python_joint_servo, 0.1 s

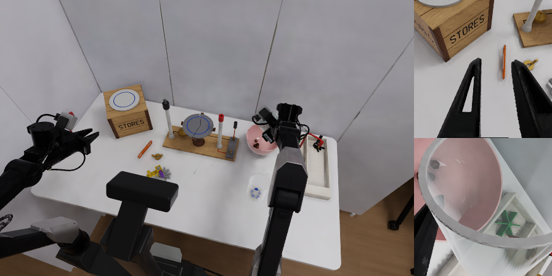R joints 2 124 -106 24 6 -50, 542 -299 170, 71 12 -69, 60 -62 51, 84. L joints -1 63 -48 9 -8 3, 283 299 277, 89 -17 -42, -18 -98 1, 28. Camera -138 -195 965, 57 14 -81, 24 -97 0
right.servo_j([0.033, 2.168, -1.858, 0.423, 0.101, -0.881])
right.gripper.move(0.084)
left.servo_j([-0.017, 1.098, -0.844, 0.153, -0.145, 0.051])
left.gripper.move(0.028)

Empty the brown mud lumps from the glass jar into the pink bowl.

right.servo_j([0.228, 2.022, -1.633, 0.266, -0.114, -0.620])
right.gripper.move(0.044)
left.gripper.move(0.029)
